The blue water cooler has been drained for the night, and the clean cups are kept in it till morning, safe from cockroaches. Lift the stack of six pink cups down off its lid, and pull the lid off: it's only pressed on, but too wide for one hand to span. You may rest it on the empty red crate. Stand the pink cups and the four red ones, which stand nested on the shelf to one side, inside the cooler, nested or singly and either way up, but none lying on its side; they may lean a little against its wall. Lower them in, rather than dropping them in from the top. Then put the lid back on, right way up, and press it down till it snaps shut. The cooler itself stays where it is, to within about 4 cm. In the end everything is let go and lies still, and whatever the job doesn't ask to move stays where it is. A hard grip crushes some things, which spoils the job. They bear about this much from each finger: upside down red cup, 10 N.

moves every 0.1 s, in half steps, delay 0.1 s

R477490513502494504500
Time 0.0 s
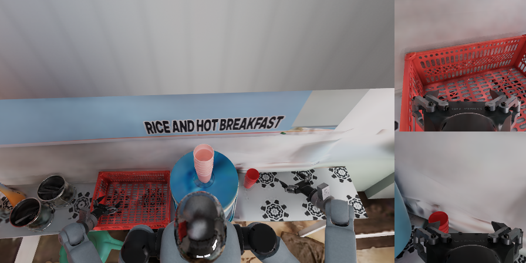C556 R612773361467556576591499541103e614739219 L377815347524561575596498471102e411782219

R456480528506486508500
R428468544507476512500e546476542
R411460551509472515500e555468557
R403454549507470512500
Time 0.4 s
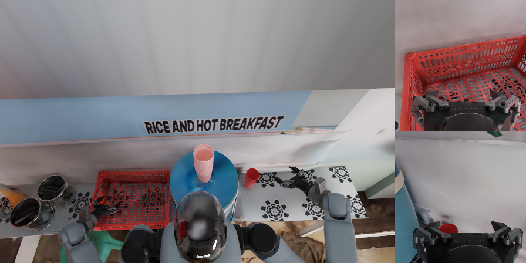C556 R598766370451548573584504554103e621737227 L377815347524561575596498471102e411782219

R402448545507468512500
R398440537507466510500
R398438529508466508500e548476581
R399432519508464506500e542472582
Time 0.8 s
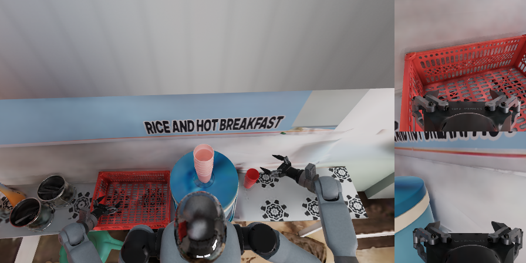C556 R577753377431539561569507572103e631734242 L377815347524561575596498471102e411782219

R399434513506464502500
R402430505504464500500
R400424495504462500500
R403422487504462496500
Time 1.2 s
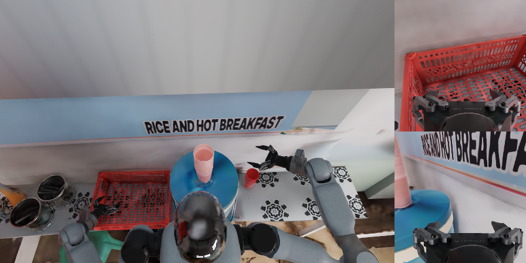C556 R555739378417537542547506588103e638729261 L377815347524561575596498471102e411782219

R405424479504462492500
R408420465503462488500
R412422457501464484500
R419420448503466478500
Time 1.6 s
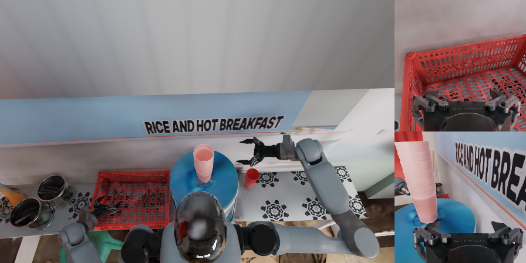C556 R536724370412544518521503598103e640722281 L377815347524561575596498471102e411782219

R423422440501468472500
R433422432500474466500
R440422423496480454500e437252481
R456420424499490450500e421246444
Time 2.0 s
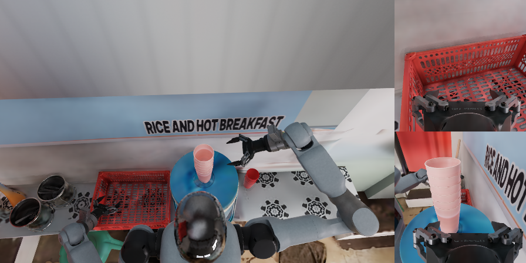C556 R522712358418557500501503600103e635702291 L377815347524561575596498471102e411782219

R475428437503502452500e407272411
R496456470505508472500e438370427
R504486498504506492500
R506504504
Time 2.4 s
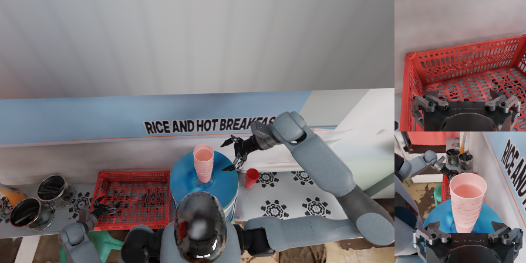C556 R519703350432573501503501600103e625674283 L377815347524561575596498471102e411782219

R500500502
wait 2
R490522503
R480542505498498502500
R464556498496498502495
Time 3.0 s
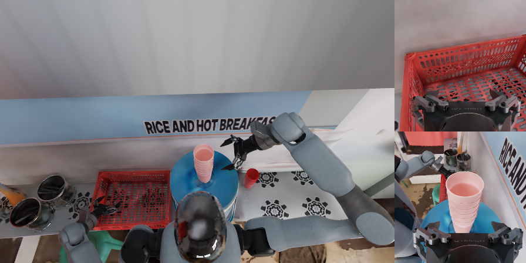C556 R517707351431572501503501600103e625673284 L377815347524561575596498471102e411782219

R454556498498500500495e476466497
R450558493500498498492e464450494
R454560498500500496495
R464548496498498498495
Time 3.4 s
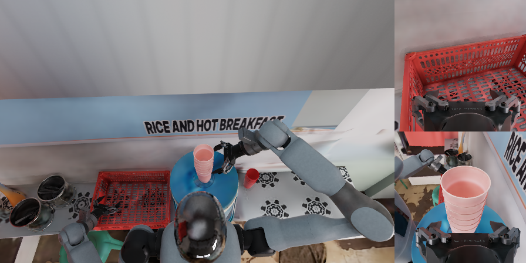C556 R508716352430572501503501600096e621669284 L377815347524561575596498471102e411782219

R474534493e468464498
R486516495500500500486e475470489
R500510500500502496486
R500502500500500498486
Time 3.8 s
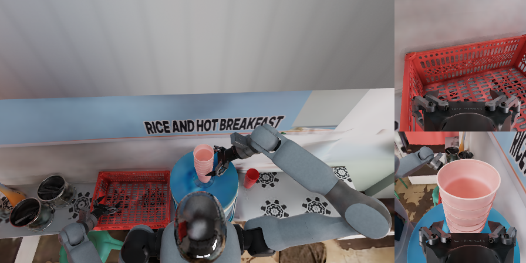C556 R504722351431572501502502600083e617664285 L377815347524561575596498471102e411782219

R500500500500500500487
R500500500500500500491
R500500500500500500494
R500500500500500500494
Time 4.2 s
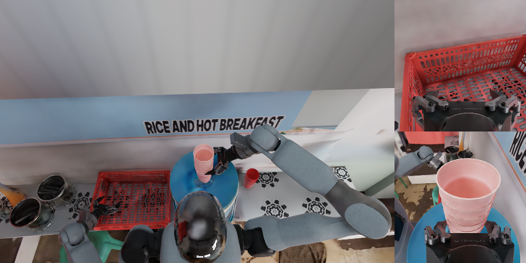C556 R504722351431572501502502600077e617663285 L377815347524561575596498471102e411782219

R500500500500500500494
R500490500500500500504
R500480500
R498464500
R498454502e465464472
R498468502e467468476
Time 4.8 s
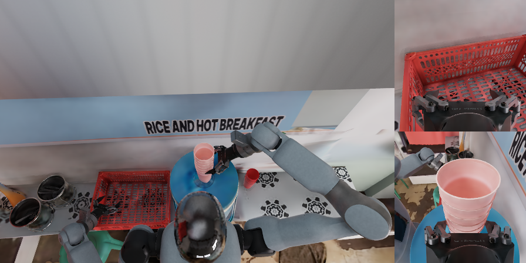C556 R503716350430572499502503600077e615662283 L377815347524561575596498471102e411782219

R502490508
R500496502
R500496502
hold
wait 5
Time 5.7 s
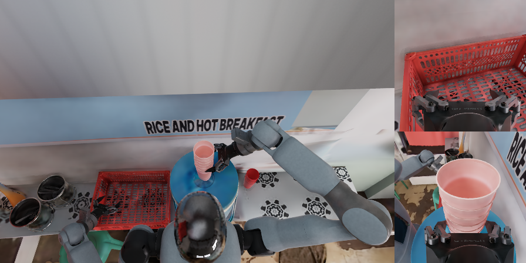C556 R504715351431572501503502600077e614660279 L377815347524561575596498471102e411782219

R526500497500504500500
R554500497500508500500
R586498497500514502500
R606498494500518504500e538554416
R617496492502518506500e531558405
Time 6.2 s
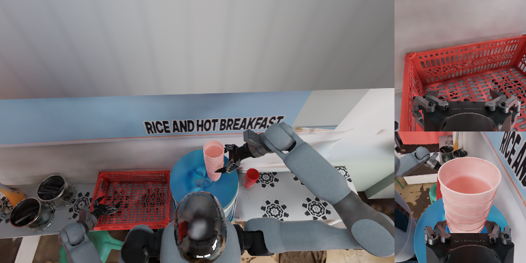C556 R517715350431572505510502600077e619667272 L377815347524561575596498471102e411782219

R622500494502520502500
R620498494502520504500
R618494496504520504500
R618496496502520504500e480520419
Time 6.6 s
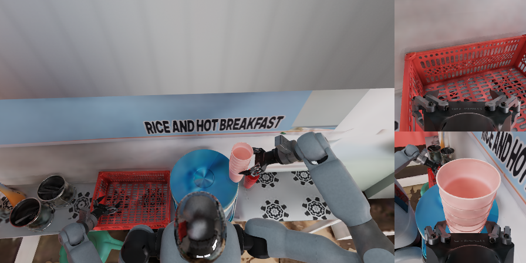C556 R546716349432571517525501597077e623679253 L377815347524561575596498471102e411782219

R618498496502522504500e462494422
R616516498500524502500
R604528495502520502500
R587550491500518502500e470502452
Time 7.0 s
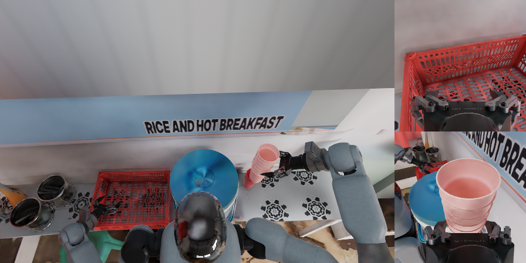C556 R569719348434570527538500593077e619682240 L377815347524561575596498471102e411782219

R575562490500518502500e466496454
R561586487498518500500
R549602487498516500500
R537612482498514502500
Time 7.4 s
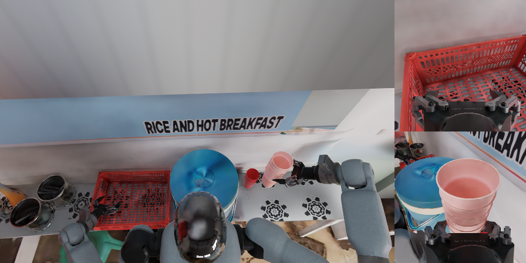C556 R583735346438570535549500587077e615684232 L377815347524561575596498471102e411782219

R535616482500514502500
R533618482498514502500e483494485
R531618482498514502500e488486497
R531620480496514500500
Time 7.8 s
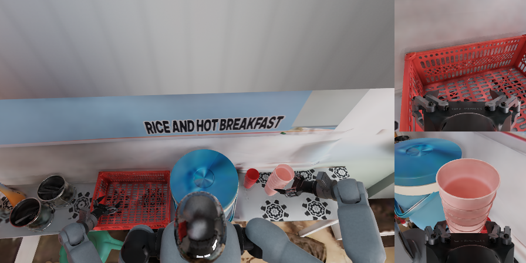C556 R592759343442569542558499582077e613686228 L377815347524561575596498471102e411782219

R529620481498512502500
R523618485498510502500
R521620487498510504500
R513620491498506502500e538508544
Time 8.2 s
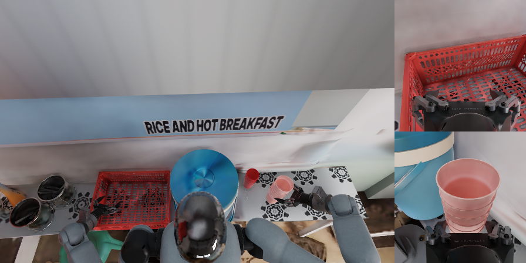C556 R598783341445570547564499577077e616687232 L377815347524561575596498471102e411782219

R508624492498504502500e545510556
R498624492
R496626492
R494602496
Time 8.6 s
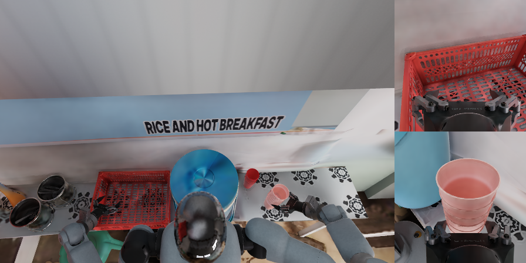C556 R600809340446569548566499575077e625691242 L377815347524561575596498471102e411782219

R494580496e535524554
R496554500e524512543
R494540496
R498524498
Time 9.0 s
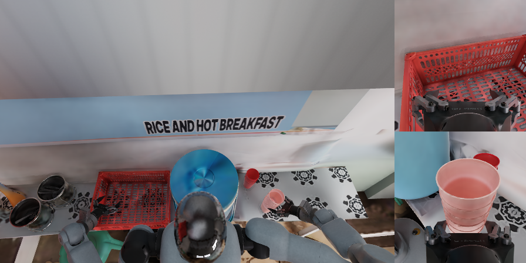C556 R600821340446569547566500575077e631696250 L377815347524561575596498471102e411782219

R496516498
R496508500
R496504500
hold
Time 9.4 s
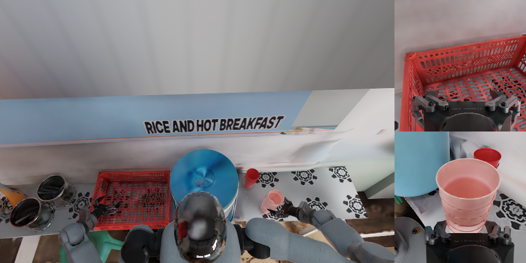C556 R600823340446570547566501575077e632697252 L377815347524561575596498471102e411782219

R496500500
R496500500
R496500500
R496500500
R496500500
R496500500
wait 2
R498500500500500500521
R498500500500500500521
R502500500500502500516
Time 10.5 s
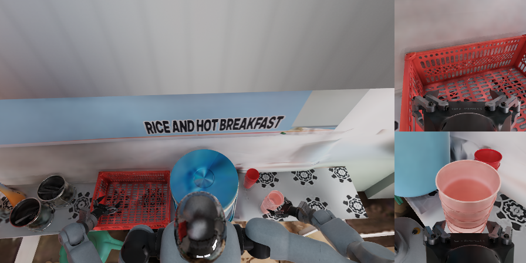C556 R599823340445569547566501576092e632697252 L377815347524561575596498471102e411782219

R504502500500502500505
hold
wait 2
R515484489
R525468479
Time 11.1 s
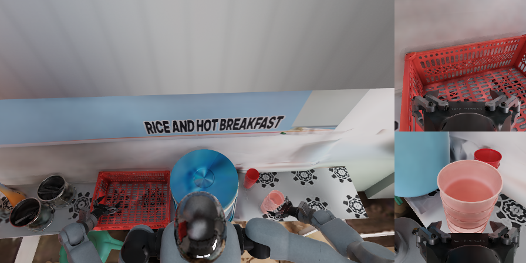C556 R599823339445569547566501575096e631697251 L377815347524561575596498471102e411782219

R544452470
R548444464 Le491484489
R550434465500500496505 L511478517504508500500e472480497
R544426468500498496505 L524458529506516502500
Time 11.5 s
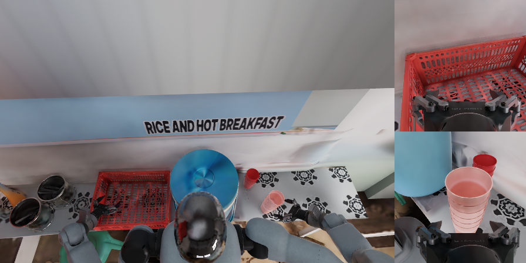C556 R607811331445569547566501575098e625689244 L378814348526560576595498469102e408781220

R523404483498492494500e455442476 L539430550510524505500
R506390496496488492500e451434483 L551410563512528505500
R490378503497484490500 L561398561514532505500e416464536
R486376505497482490500 L567400554512534505500e412450535
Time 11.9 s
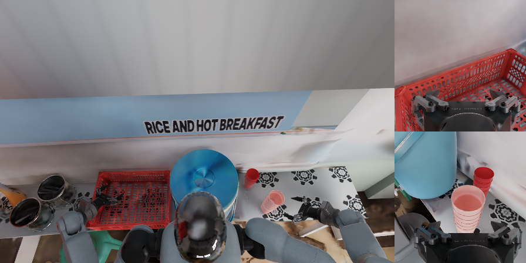C556 R609790329445573540560501580101e616678239 L388796360539555574587504451102e396777227

R480380509497482490500 L574406540508534506500
R473388511497482490500e454448502 L580404534508536506500
R457402516496480492500e459450510 L587404527508536508500e421436548
R447416517495478490500 L591406519505536510500e419420548
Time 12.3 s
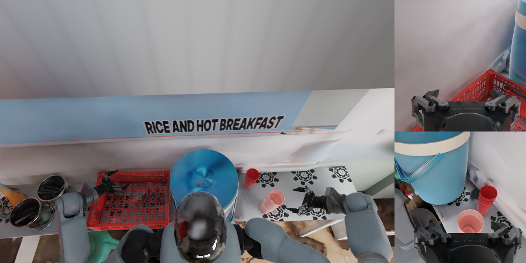C556 R604769331444576532550500586101e607670237 L401779366553553566573510433102e381769235

R429430520496476492500 L596418505503538512500
R421438526498476492500 L600420497501540512500
R404454529498474492500e482466531 L607424490497540516500e434404575
R392466532498472492500e488462543 L609430482495540520500e440388583
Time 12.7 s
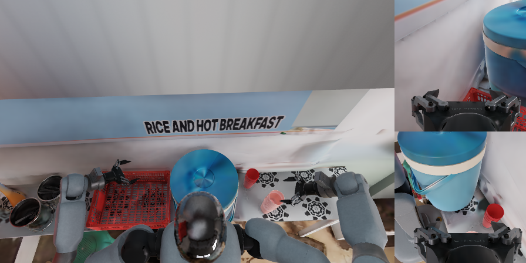C556 R587753337444580521534499594101e603663242 L424759367566559547547517413102e365750251

R384476530496472492500 L610446472491540524500
R382478532496472494500 L608454464489540525500
R382480534496472494500 L598468459484538529500
R384480534496472494500 L588480457482534531500
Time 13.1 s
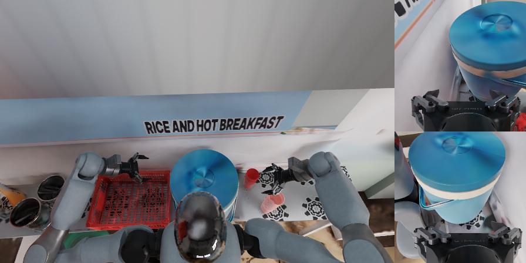C556 R563748344445583508516501599101e602656253 L446749360563575522517514403102e358725271

R407484525498476494500 L572492458480526533500
R429488520500480496500 L556502461478518537500
R463494512500490498500 L534510468480510537500e560300541
R490498503 L517510481486506531500e563356527
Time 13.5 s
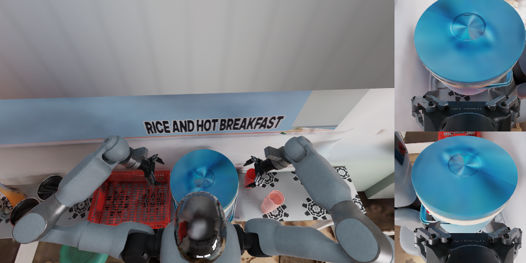C556 R549746348446584501503501600101e602653263 L458748352548588503500503400102e361697286

L508508492491502514500
hold
hold
hold
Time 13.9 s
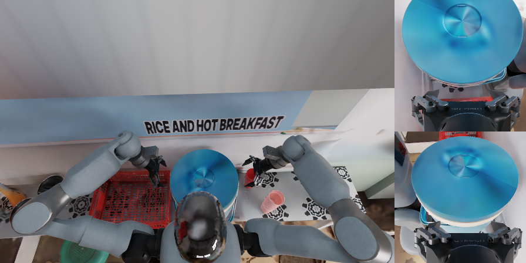C556 R548745348446584500503501600101e602652264 L460749350538592498498499400102e368682289

hold
hold
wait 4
R498512502498500492500 L504512500
R496524502499500484500 L508522500
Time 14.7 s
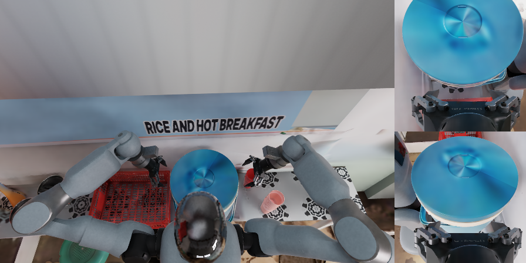C556 R548746349448585501503501600101e600651265 L460750351539592498499499400102e368681289

R492532500499498480500 L510528497
R492532498499498482500 L510530497e516470495
R492532498497498482500 L508530496e520462491
R494532498497500482500 L504528498500500502500
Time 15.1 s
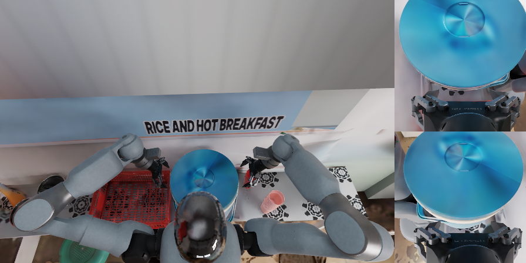C556 R547752349460592500503501600101e594647269 L462756351539592498498499400102e370679290

R492532498499500482500 L508526496
R490530497499498482500 L510528495e520470503
R484524495499498490500 L518522495e530454502
R478520497e497498520 L518516497
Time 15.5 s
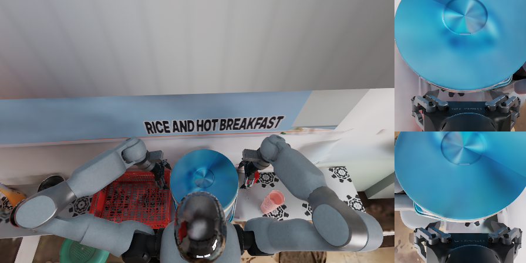C556 R545757350470595500503501600101e588644272 L465760351540592498499498400102e372675290

R482512497498500498495e503500514 L514508497500500500495
R486504495498498500495 L512500495498500498495e526464493
R482500495500498502495 L514496493500502498495e535452486
R478498495500500504507 L515494491500502498507
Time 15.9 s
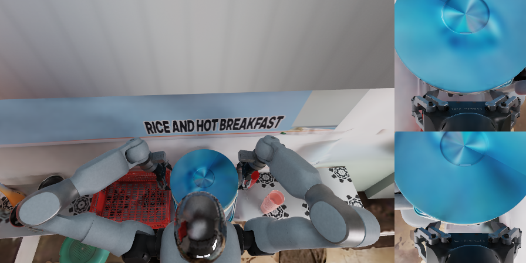C556 R544758349473596499503502600100e588643274 L466762351538592498499498400102e377668290

R478498497 L514494493
R478500497 L516494493e508488496
R478500495500498506500 L516494493e508490496
R478498495500498506500 L514494493
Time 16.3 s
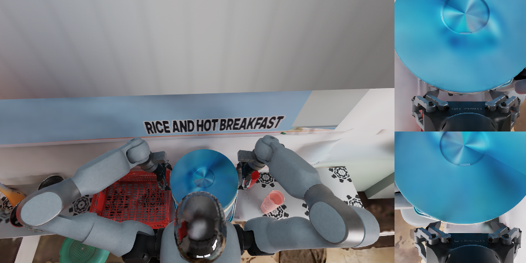C556 R544758349474597500504501600100e587643274 L466762351538593498499498400102e380665290

R478498497500498506500 L516494493
R478500497500498506500 L516494493
R478500495500498506500 L516494493
R480498495500498506500 L516494493
R480496497500498506500 L516490497
R480494499500498506500 L514486501
R478492499500498506500 L514484499e525472489
R478492499500500506500 L516484499e531466486
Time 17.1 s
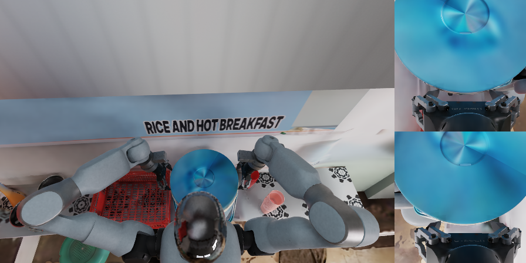C556 R544758349474597499503502600099e587643274 L465762351538593497499497400101e381663289

R478490499500500506500 L516484499
R476488499500498508500 L518482499
R476484501502498508500 L518478499e521480487
R474480501502498506500 L518472499e525474483
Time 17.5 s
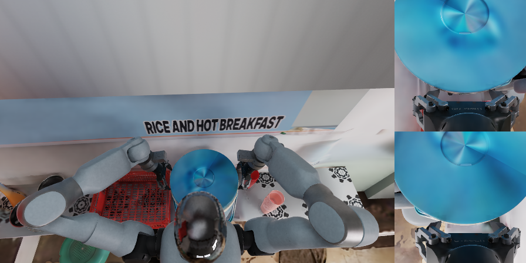C556 R544758349475597499503502600098e586643274 L465761351537593497499497400100e385659288

R474476501502500506500 L518470501
R474478501500500508500 L520472499
R474474499500498508500 L520466495500502494500
R474468499500498508500 L518460495e517484479
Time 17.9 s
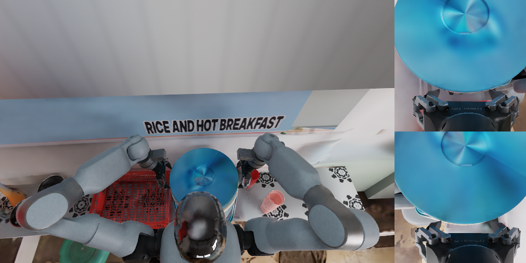C556 R543754349475597499503502600098e586642272 L465757351537593497499497400100e388656285

R476476499500498508500 L520470495500502494500e515486485
R476488499500500508500 L520484495500500494500
R474494497500500506500 L520488493498502494500
R474494497500498506500 L520488493498502494500
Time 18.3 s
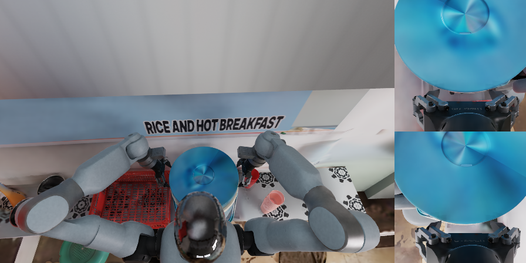C556 R543752350475597499504502600098e586643272 L465755352536593498500498400100e390655284

R474494497500498508500e512504501 L520488493500502494500
R476494497500498508500e514506501 L522490493500502494500
R476494497500498508500 L522490491498502494500
R474494495500498508500 L522490491498502494500
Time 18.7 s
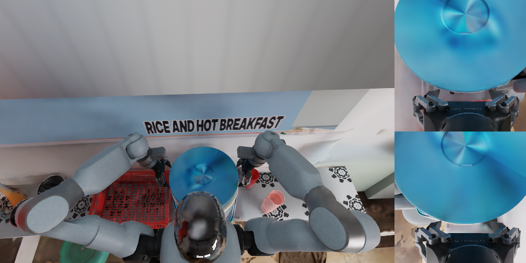C556 R543751350475597500504501600098e586643272 L465755352536593498500498400100e390654283

R476496495500498508500 L522488491498502494500
R476496495500498508500 L522488493500502492500
R476496495500498508500 L522488493500502492500
R476496497500498508500 L522488491498502494500
R476496497500498508500 L522488491498502494500
R476496497500498508500 L522488493500502494500
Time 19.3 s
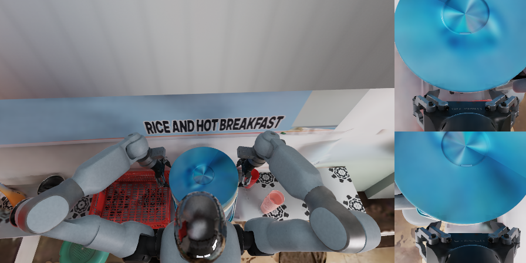C556 R543752350475597500504501600098e586643272 L464755352536593498500498400100e390654283

R476494497500498508500 L522488493500502492500
R476494497500498508500 L522488491498502492500
R476496497500498508500 L522488491498502494500
R476496495500498508500 L522488491498502494500
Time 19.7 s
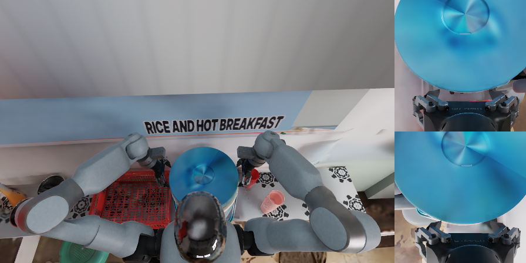C556 R543752350475597500504501600098e587643272 L464755352536593498500498400100e390655283

R476496495500498508500 L522488493500502494500
R476496495500498508500 L522488493500502494500
R476494497500498508500 L522488491500502494500
R476494497500498508500 L522488491498504494500
R476496497500498508500 L522488491498504492500
R476496497500498508500 L522488493500502492500
R476494497500498508500 L522488493500502494500
R476494497500498508500 L522490493500502494500
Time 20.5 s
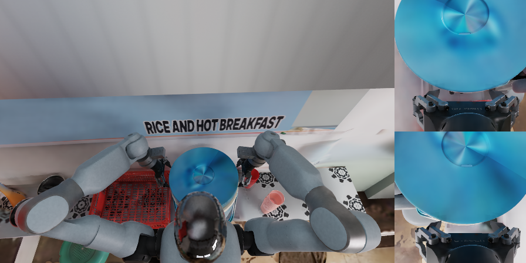C556 R543752350475597500504501600098e587643272 L464755352537593498500498400100e390655283

R476494497500498508500 L522490493500502494500
R476496497500498508500 L522488491498502494500
R476496497500498508500 L522488491498502494500
R476494495500498508500 L522488491498502494500
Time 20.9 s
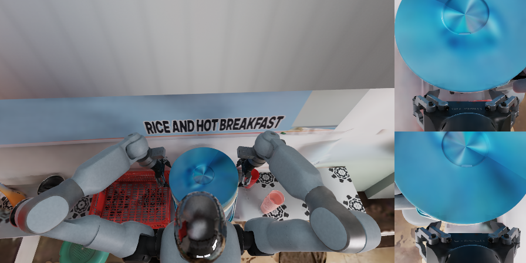C556 R543752350475597500504501600098e587643271 L464755352536593498500498400100e390654283

R476494495500498508500 L522488493500502494500
R476496495500498508500 L522488493500502494500
R476496495500498508500 L522488491498504494500
R476496497500498508500 L522488491498504494500
R476496497500498508500 L522488493500502494500
R476496497500498508500 L522488493500502494500
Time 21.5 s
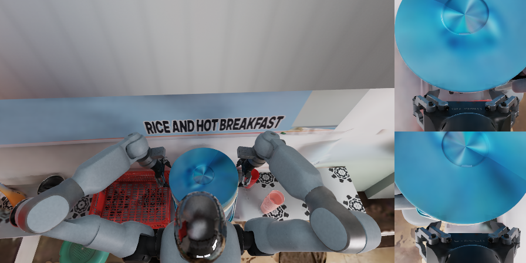C556 R543751350475597500504501600098e587643271 L464755352536593498500498400100e390654284

R476496497500498508500 L522488493500502494500
R476496497500498508500 L522488491500502494500
R476494497500498508500 L522488491500504494500
R476494497500498508500 L522488491498504492500
R476496497500498508500 L522490491498502492500
R476496495500498508500 L522490493500502494500
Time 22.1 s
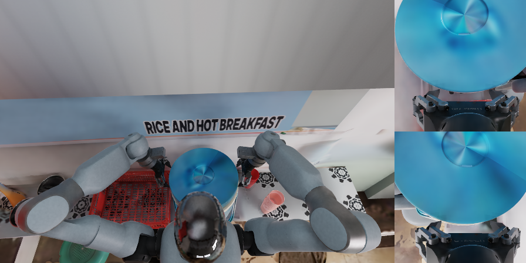C556 R543751350475597500504501600098e587643271 L464755352536593498500498400100e390654283

R476496495500498508500 L522490493500502494500
R476496495500498508500 L522488493500502494500
R476494497500498508500 L522488493500502494500
R462500494500498508506 L503494490500502494506
R448504491502498508500 L485498489502504494500
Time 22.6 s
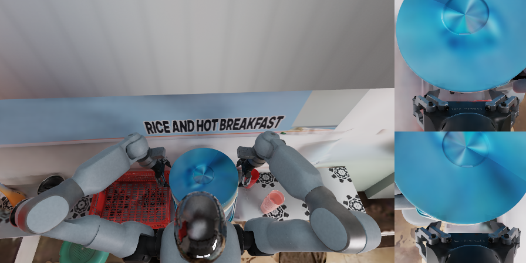C556 R542752350474597500504501600098e586643271 L463755352536593499500498400099e388655282

R441508487502498506500 L477502487502504492500
R443508487504498504500 L479504485502502494506
R450514489 L487512485
R458522490500498506506e507502520 L495518488500502494500
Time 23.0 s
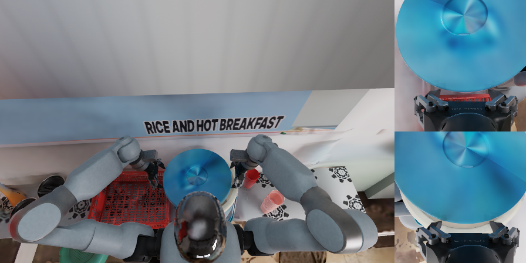C556 R535754349474597503504498600096e584642272 L456757351537593500500500400096e384659278

R468520490498498506500e515504521 L507514490500502494506
R476514491498498506500 L515510489
R480508493500496506500 L519506491500504494500
R480506493498496508500 L519504491498504494500
